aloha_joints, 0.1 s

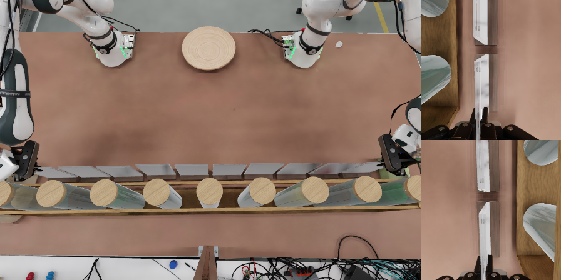R joints 4 30 -19 -92 11 121 -108, 672 -650 180, 0 0 -100, 100 3 0, 7. L joints 4 25 10 -99 -5 125 105, 643 683 179, 0 0 -100, -100 -3 0, 7. Camera 874 19 1046, -35 0 -94, -1 100 0
[0.064, 0.438, 0.181, -1.732, -0.084, 2.179, 1.825, 0.08, 0.077, 0.530, -0.326, -1.601, 0.191, 2.110, -1.881, 0.08]

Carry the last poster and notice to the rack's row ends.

[0.062, 0.439, 0.182, -1.732, -0.081, 2.181, 1.822, 0.00, 0.077, 0.536, -0.327, -1.596, 0.187, 2.102, -1.879, 0.00]
